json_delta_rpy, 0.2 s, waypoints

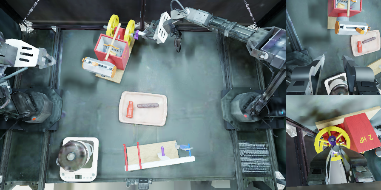R 325 -3 122, 2 70 -71, -92 29 25, 13. L 100 301 336, 12 -29 -95, -27 -93 25, 33. Camera -122 33 850, 22 -4 -97, -1 -100 4

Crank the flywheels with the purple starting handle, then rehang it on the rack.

{"right": {"position": {"x": 6.9, "y": -2.6, "z": -0.3}, "rotation": {"roll": 0.2, "pitch": -0.3, "yaw": 0.2}, "grip": 0.00}, "left": {"position": {"x": 0.0, "y": 0.0, "z": 0.1}, "rotation": {"roll": -0.1, "pitch": 0.0, "yaw": 0.0}, "grip": 0.54}}
